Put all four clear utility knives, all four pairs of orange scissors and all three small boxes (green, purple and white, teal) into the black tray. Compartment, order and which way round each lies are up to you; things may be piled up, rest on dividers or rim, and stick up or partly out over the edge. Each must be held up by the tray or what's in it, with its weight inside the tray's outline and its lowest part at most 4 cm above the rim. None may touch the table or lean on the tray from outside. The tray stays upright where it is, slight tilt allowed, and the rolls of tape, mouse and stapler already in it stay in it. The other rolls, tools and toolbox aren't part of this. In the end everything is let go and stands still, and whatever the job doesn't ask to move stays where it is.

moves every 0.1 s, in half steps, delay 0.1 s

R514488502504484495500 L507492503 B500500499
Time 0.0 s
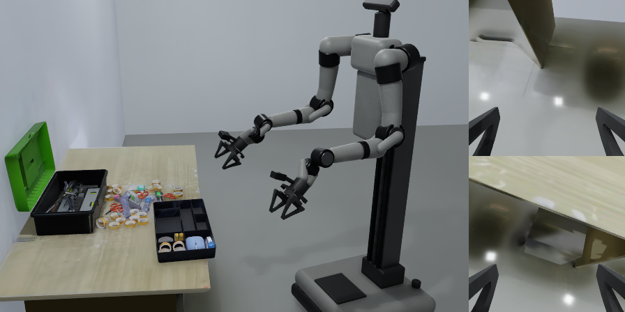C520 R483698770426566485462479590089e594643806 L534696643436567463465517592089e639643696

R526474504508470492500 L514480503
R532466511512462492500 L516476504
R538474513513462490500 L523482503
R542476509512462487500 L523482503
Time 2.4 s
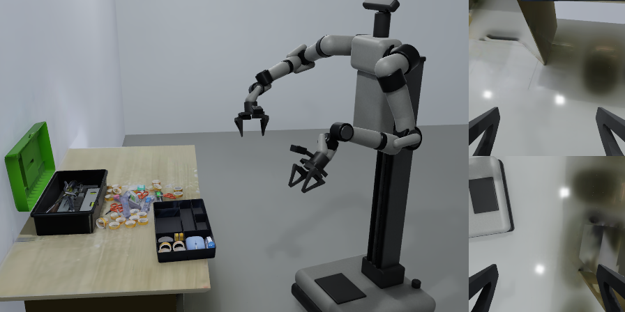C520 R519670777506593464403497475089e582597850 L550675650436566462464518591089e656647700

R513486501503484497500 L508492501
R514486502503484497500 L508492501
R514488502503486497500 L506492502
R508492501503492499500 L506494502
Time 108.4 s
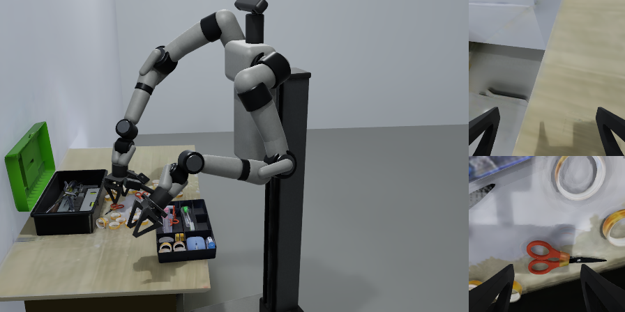C520 R395700682490599504467501406060e435580720 L428672570435566462464518592089e534641621

hold
hold
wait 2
R503514499500504500500
R505530498500510500500
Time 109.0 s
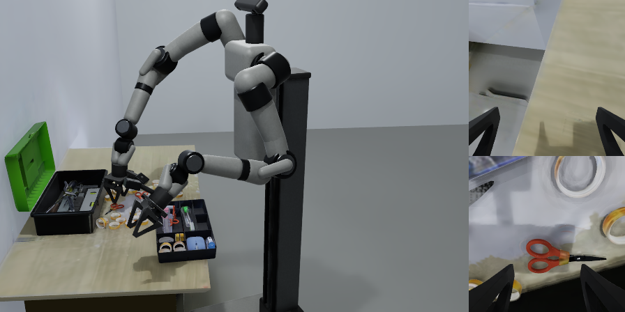C520 R394700682490599504467500406060e435580720 L428672570435566462464518592089e534641621

R510536497500508500500
R509534499
R502522501
R499516502
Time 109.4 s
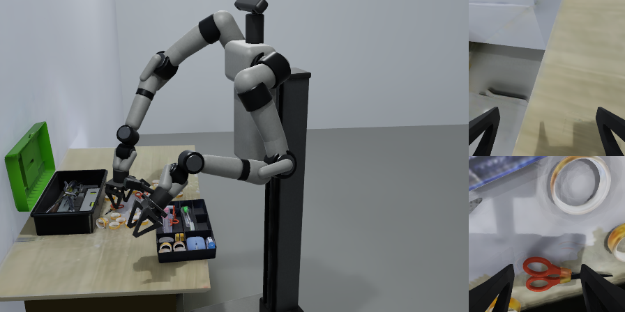C520 R395705681491599504464500407060e436584718 L428672570435566462464518592089e534641621

R502512501
R502510501
R502510501
R499510502
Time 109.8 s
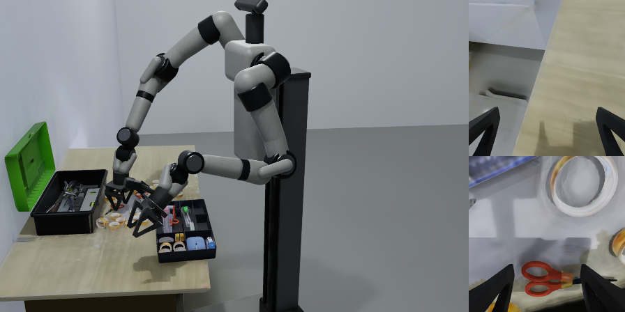C520 R395707681490599504463500407060e436586718 L428672570435566462464518592089e534641621

R502508501500500500460
R502506501500500500460
R503504499500500500460
R502504501500500500473
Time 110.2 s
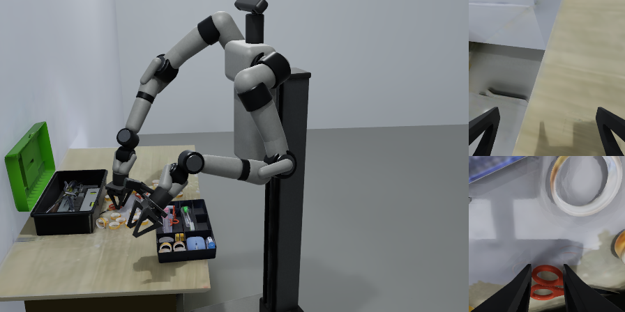C520 R394708682490599504463500407028e436587717 L428672570435566462464518592089e534641621

R504504502500500500473
R504504502501500498473
R504486502
R504468502
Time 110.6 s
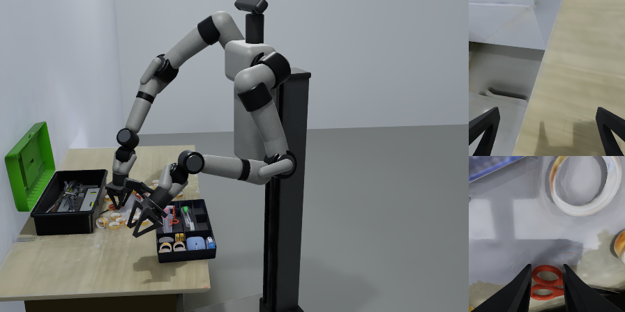C520 R395707681490599504464500407028e436585718 L428672570435566462464518592089e534641621

R501444498
R492428510
R487422516
R490422513
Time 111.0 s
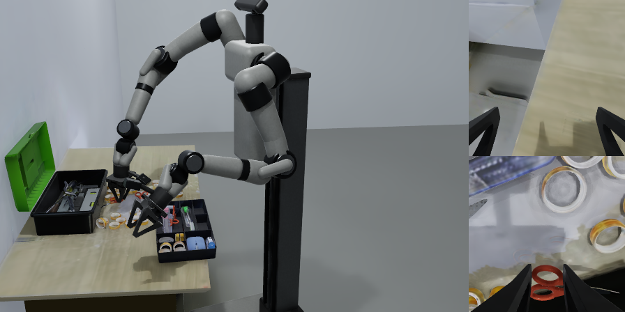C520 R397697679491600502465499406028e435578721 L428672570435566462464518592089e534641621

R492452510
R494482510
R500500511
R502502512
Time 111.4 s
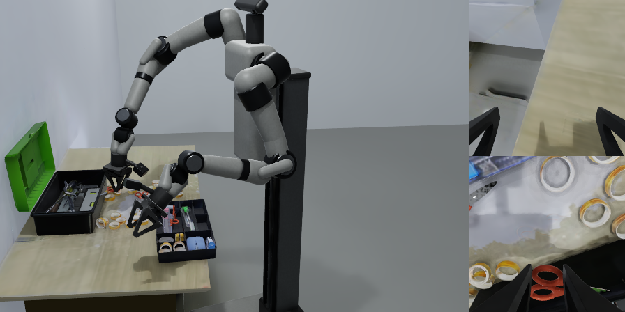C520 R395689679490599502466498406028e435571723 L428672570435566462464518592089e534641621

R500502511
R500502511
R501502509
R500500504
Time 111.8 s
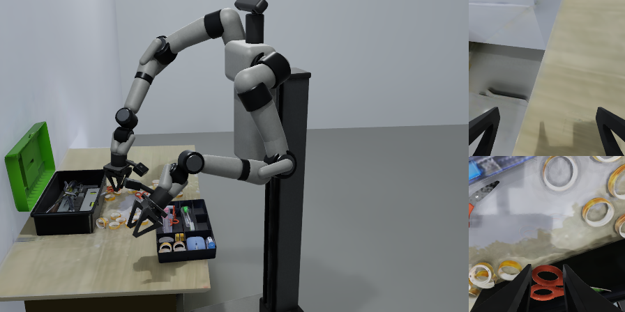C520 R395689680490599503465499406028e435571723 L428672570435566462464518592089e534641621

hold
hold
hold
R519502484
R538502470
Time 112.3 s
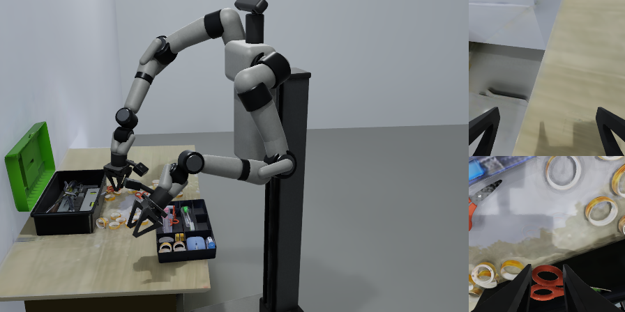C520 R395689680490599503464500407028e435571724 L428672570435566462464518592089e534641621

R552502457
R547496454
R549496449
R553498450
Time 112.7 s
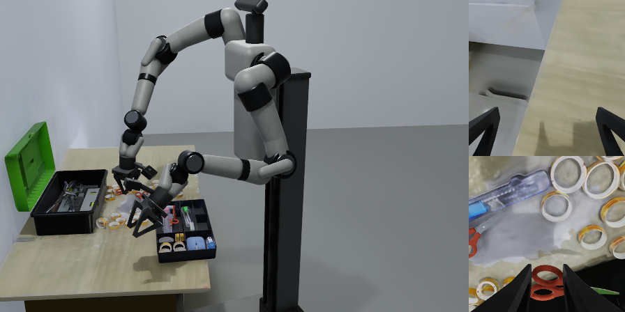C520 R405690674491599504463500407028e435571723 L428672570435566462464518592089e534641621

R551500454
R552498452
R551498450497496501490
R553500450
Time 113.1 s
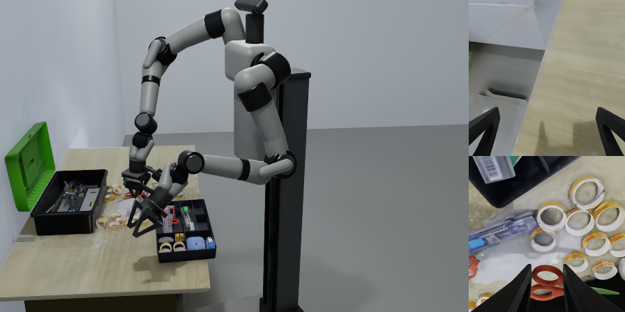C520 R415690666490599504463500407028e435572719 L428672570435566462464518592089e534641621

R554500453
R557500452
R558502453
R560504453
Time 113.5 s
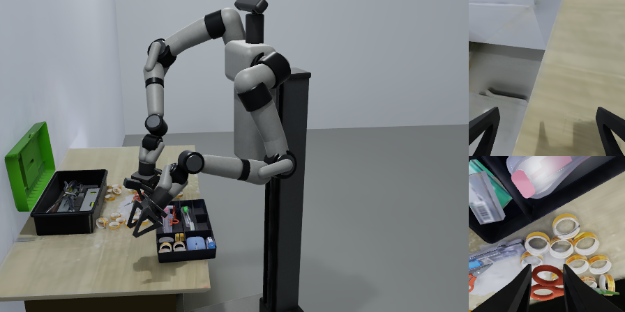C520 R425689656489599503464499407028e435573714 L428672570435566462464518592089e534641621

R558504453
R561502452501496498490
R561502452
R561502452e506528470
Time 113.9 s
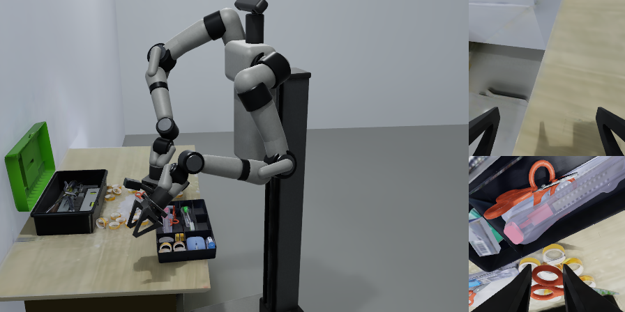C520 R434689649489599504464499407028e436576709 L428672570435566462464518592089e534641621

R560502453e508530471
R559502451
R553500446
R548502451
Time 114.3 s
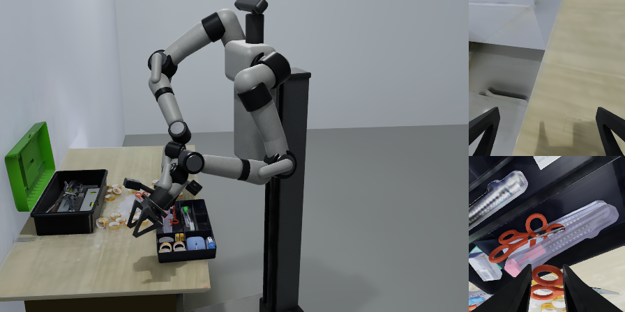C520 R445690643490599505464501407028e437581703 L428672570435566462464518592089e534641621

R535502462
R520512473
R509520482
R509520484
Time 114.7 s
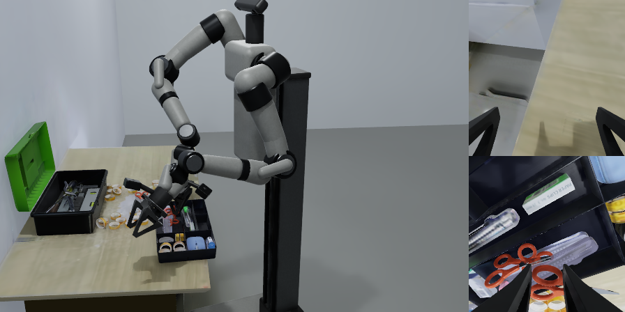C520 R452692636491600504465501406028e439585698 L428672570435566462464518592089e534641621

R509516484
R505512487
R500512489
R497514492
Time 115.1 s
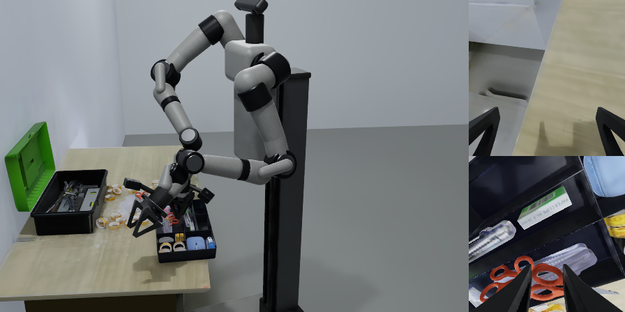C520 R454694635491600504465501406028e440588696 L428672570435566462464518592089e534641621

R497516492
R501512492
R499508491497496501514
R499508491497496501508
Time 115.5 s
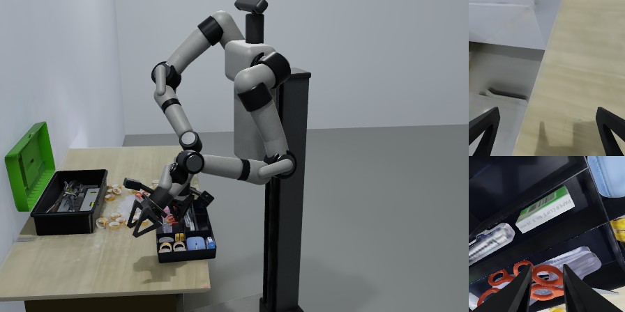C520 R454696636491599505464502407028e441590696 L428672570435566462464518592089e534641621

R497506492497498501507
R499502491
R500502489
R500502489
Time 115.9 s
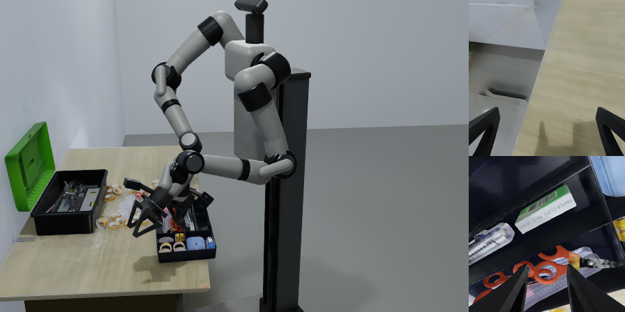C520 R453697636491599506464502407035e441590696 L428672570435566462464518592089e534641621

R500500489
R499500491
R498500495
hold
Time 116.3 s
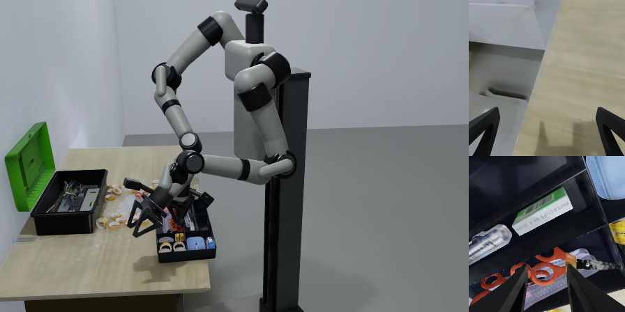C520 R453697635491599505465501406035e441590696 L428672570435566462464518592089e534641621

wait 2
R495478507497506501500
R490454513497514501500
R476456531496528498500
R455476553498538499500
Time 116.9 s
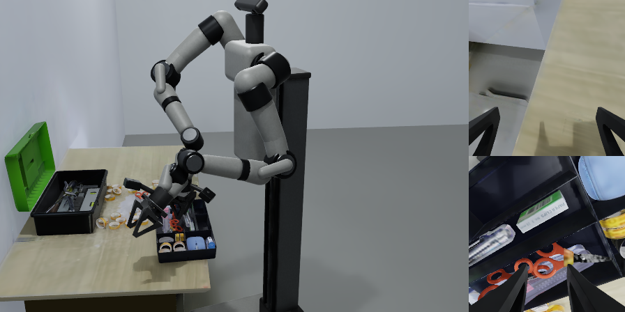C520 R453691635492600501458497409035e439588700 L428672570435566462464518592089e534641621

R451496571501542498500
R458502569499540497500
R462500562497540497500
R466504566498540495500
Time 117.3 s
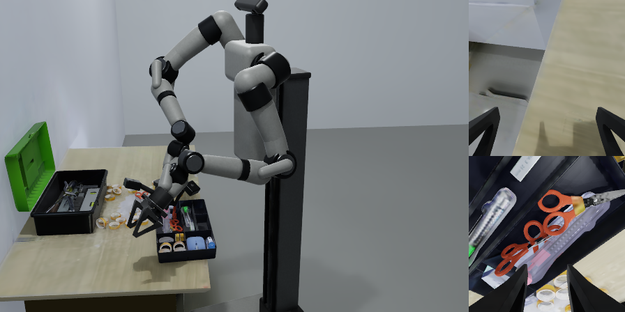C520 R444689645492600501438496422035e437587709 L428672570435566462464518592089e534641621

R464504567500540496500
R464504567500540496500
R467504564500540496500
R466504566500540496500
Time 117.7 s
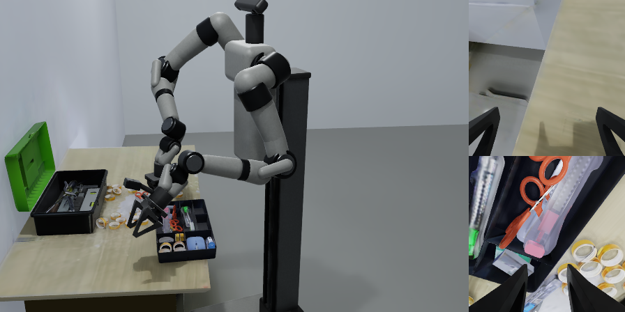C520 R435689657494600500417495444035e437589723 L428672570435566462464518592089e534641621

R468504567500538496500
R466504566500540496500
R466504566500540496500
R469504565500538496500
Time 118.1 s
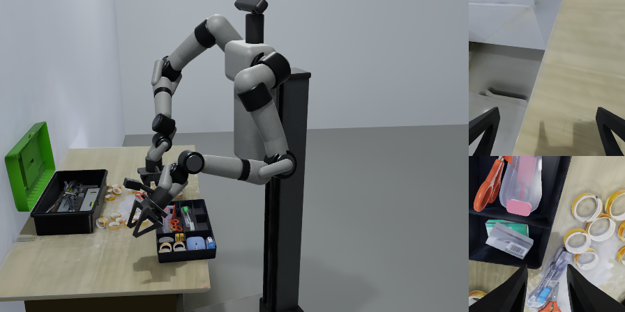C520 R428689667496600499407496465035e438591732 L428672570435566462464518592089e534641621

R471504566500538494500
R472506562500538494500
R485504541502524496500
R497518529502516496500
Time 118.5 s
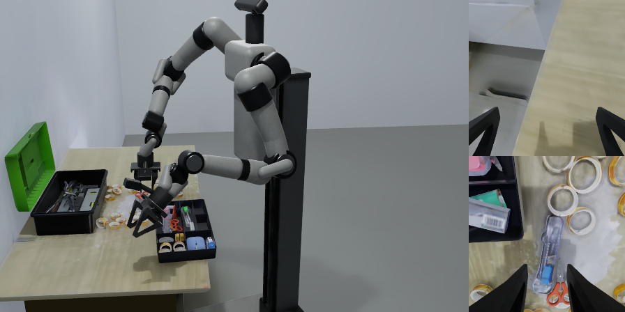C520 R420690678497600499401497489035e441592740 L428672570435566462464518592089e534641621

R499526519500514496500
R497530518500514496500
R498520516502510496500
R504518506
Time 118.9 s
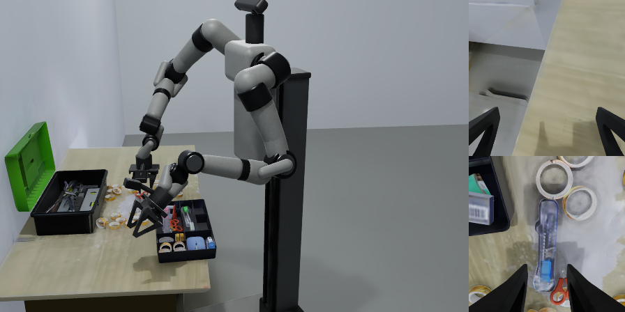C520 R419694683499600500400499498035e442595742 L428672570435566462464518592089e534641621

R504518502
R502518501
R503516497
R502512496
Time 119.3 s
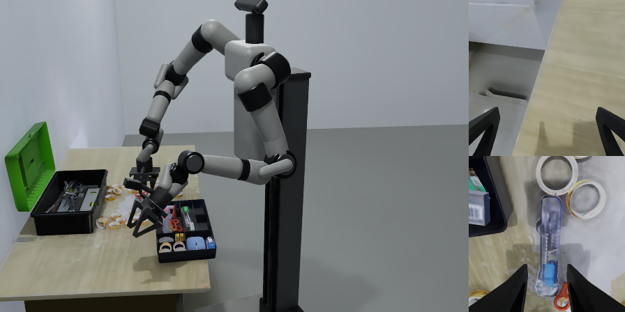C520 R419697683500600500400500499035e443597742 L428672570435566462464518592089e534641621

R501512498
R499514497
R499510497
R501504498
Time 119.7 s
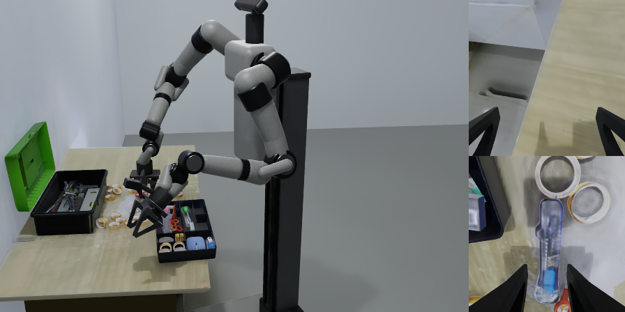C520 R419700683500600500400500499035e443598741 L428672570435566462464518592089e534641621

hold
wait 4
R498516499
R498532499
R501536503
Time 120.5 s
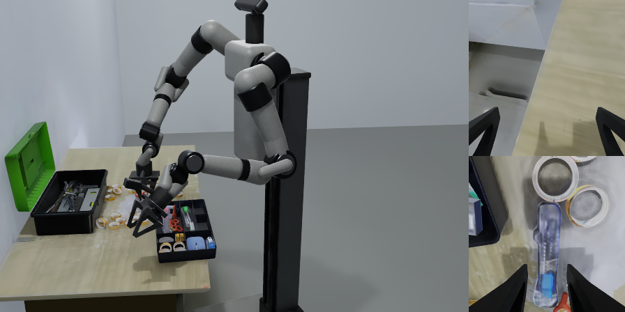C520 R418702683500600500400500499035e443599740 L428672570435566462464518592089e534641621

R504530502
R500520500
R500514500
R502508501500500500465
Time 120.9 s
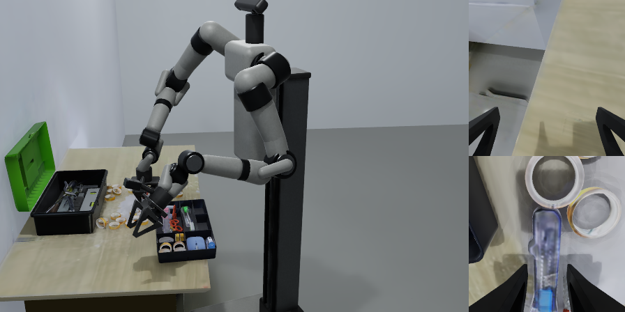C520 R418706683500600500400500499035e444602739 L428672570435566462464518592089e534641621

R502504501500500500465
R501502503500500500478
R501504503500500500479
R501504503500500500479
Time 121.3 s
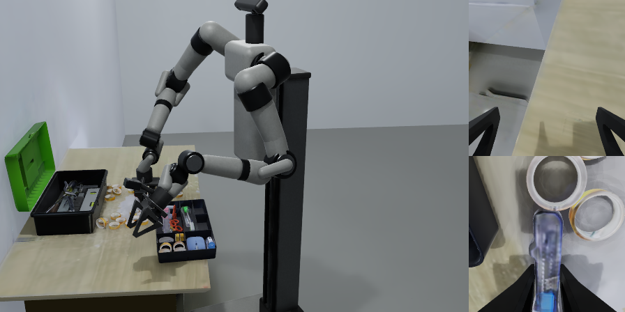C520 R419707683500600500400500499022e444602739 L428672570435566462464518592089e534641621

R506474500
R512444503
R508412501
R493400512
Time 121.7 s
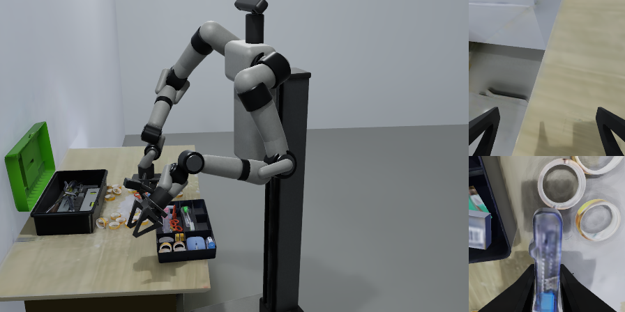C520 R421698680501600497400501498022e443598741 L428672570435566462464518592089e534641621

R490436513
R495478511
R504502510
R505502509
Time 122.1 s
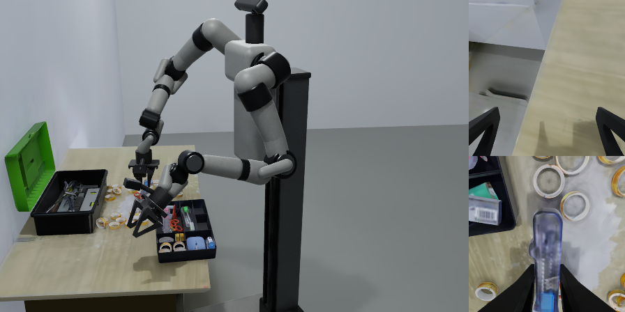C520 R419689680498600497400498498022e442592744 L428672570435566462464518592089e534641621

R505504509
R502502505
R500500504
R501500503
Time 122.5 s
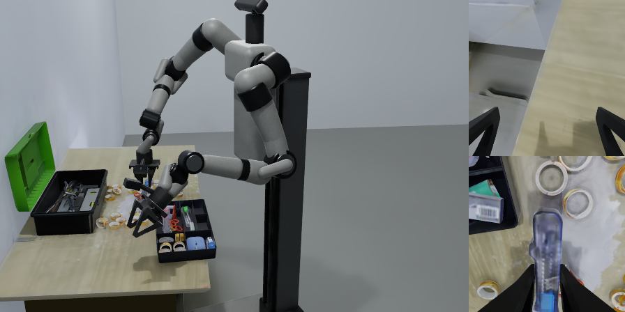C520 R420689681499600498400499498022e442592744 L428672570435566462464518592089e534641621

hold
hold
hold
R519502486500498500490
R539502475500496500490
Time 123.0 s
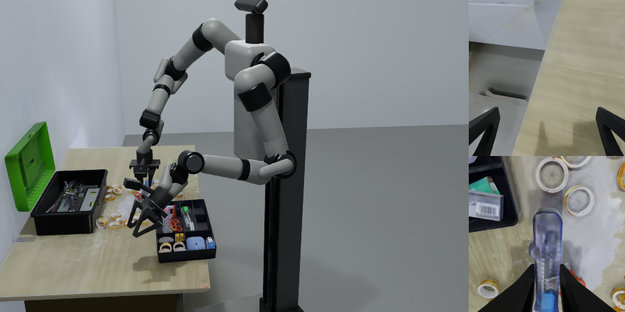C520 R420689682499600499400499499022e442593744 L428672570435566462464518592089e534641621

R555502462499492497490
R564502450497492497490
R558500453498494499490
R559500455498494499490
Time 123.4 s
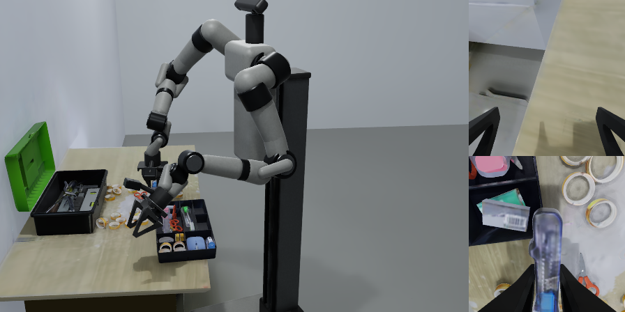C520 R429689677499600500400499496022e443597742 L428672570435566462464518592089e534641621

R558500455497492497490
R558500455497492497490
R558500455498494499490
R560500453496494498490
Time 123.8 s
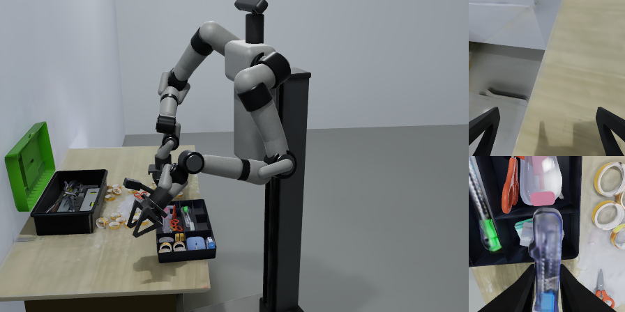C520 R440689669498600501400499491022e444604737 L428672570435566462464518592089e534641621

R563500452497494497490e506530464
R558500455498494499490e507528462
R553502455498492499490
R548504457498494499490
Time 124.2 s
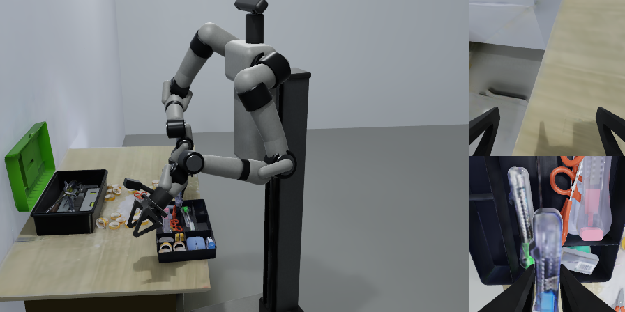C520 R451689662500600500401500487022e446610731 L428672570435566462464518592089e534641621

R532504474
R525518480498498499490
R519530484
R516530487499496502490
